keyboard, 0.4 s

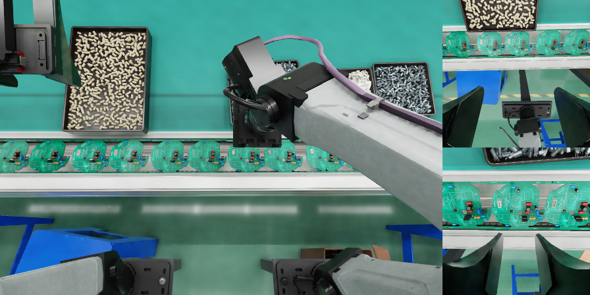R 68 466 222, -3 92 39, 100 3 0, 39. L -245 250 217, 2 89 46, 100 -1 -1, 87. Camera 558, 0 91 41, 100 0 0

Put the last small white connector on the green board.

esc
